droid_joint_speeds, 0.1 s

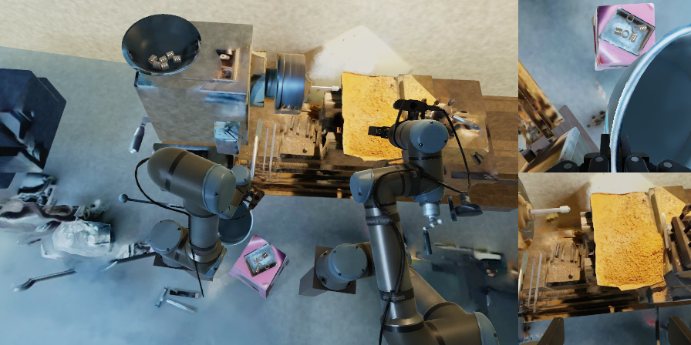R joints -73 -53 -110 -78 83 15, 371 -367 1294, 51 1 -86, 0 -100 -1, 88. L joints -107 -107 -152 -12 92 101, 246 98 778, -3 2 -100, -88 47 4, 10. Camera -218 -43 2305, 37 5 -93, 14 -99 0

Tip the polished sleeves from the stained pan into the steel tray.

[0.00, 0.00, 0.00, 0.00, 0.00, 0.00, 0.00, 0.16, 0.27, 0.25, -0.82, 0.29, 1.04, 1.00]
